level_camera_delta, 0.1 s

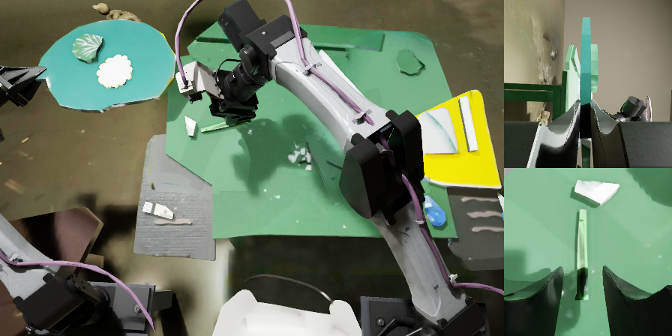R -71 670 338, -61 78 -15, -28 -4 96, 39. L -489 672 448, 62 3 78, 0 -100 4, 9. Camera 714, -2 95 31, 100 3 0

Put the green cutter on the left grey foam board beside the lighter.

R504511503498501499499 L500500500500500500491
